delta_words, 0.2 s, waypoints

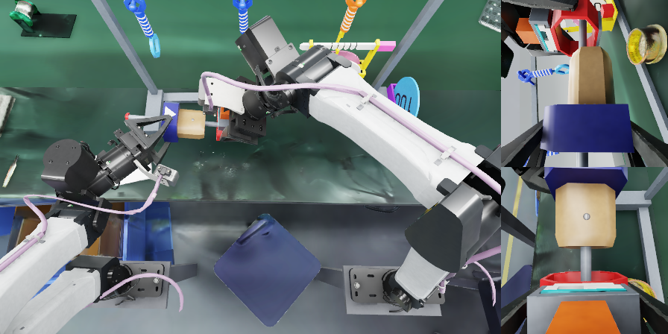R -58 526 261, -64 77 2, 1 -2 100, 65. L -177 524 249, 70 14 70, -18 98 -1, 60. Camera 715, -1 95 30, 100 2 0

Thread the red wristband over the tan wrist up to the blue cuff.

R left 9 down 14 away 1 tipnear 2 tipright 2 close 40 L right 1 tipaway 0 close 40
